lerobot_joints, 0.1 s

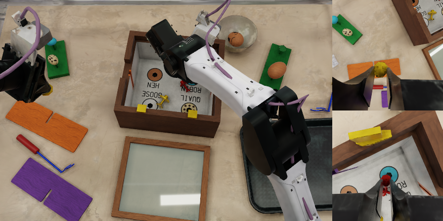R joints 36 134 113 -50 36 62, 462 -69 61, 55 -33 -77, -54 -84 -3, 13. L joints 5 81 75 -47 27 32, 349 276 211, 56 -40 -72, -58 -82 0, 22. Camera 0 2 855, 40 0 -92, -1 -100 0
{"right_j1.pos": 36.0, "right_j2.pos": 133.5, "right_j3.pos": 113.3, "right_j4.pos": -50.2, "right_j5.pos": 36.1, "right_j6.pos": 62.4, "right_grip.pos": 14, "left_j1.pos": 4.8, "left_j2.pos": 81.1, "left_j3.pos": 74.6, "left_j4.pos": -47.1, "left_j5.pos": 26.7, "left_j6.pos": 31.9, "left_grip.pos": 24}

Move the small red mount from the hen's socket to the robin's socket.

{"right_j1.pos": 35.6, "right_j2.pos": 134.2, "right_j3.pos": 113.9, "right_j4.pos": -51.3, "right_j5.pos": 38.4, "right_j6.pos": 62.9, "right_grip.pos": 0, "left_j1.pos": 4.8, "left_j2.pos": 81.1, "left_j3.pos": 74.6, "left_j4.pos": -47.1, "left_j5.pos": 26.7, "left_j6.pos": 31.9, "left_grip.pos": 12}
